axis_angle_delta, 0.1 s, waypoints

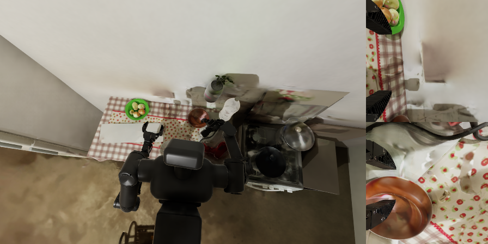R 418 -163 40, 29 30 -91, 65 64 41, 62. L 365 240 154, 95 -12 -28, -14 -99 -3, 105. Camera -3 5 1350, 31 2 -95, 8 -100 1

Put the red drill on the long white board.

right position: -0.8 -1.2 4.0; rotation: 0.64 -0.65 -0.41 0.6; gripper: 6.3
